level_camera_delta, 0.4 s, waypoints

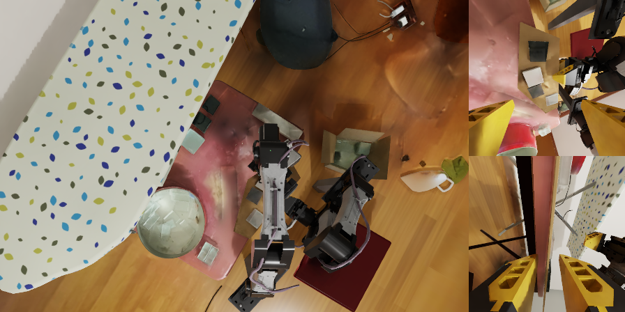R 166 1301 -7, -80 3 60, -7 -100 -4, 29. L 133 1175 48, 17 96 -23, 70 -28 -66, 93. Camera 1304, 1 99 10, 100 -1 0

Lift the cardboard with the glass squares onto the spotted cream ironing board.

R496497500497502502485 L444474460514486514499
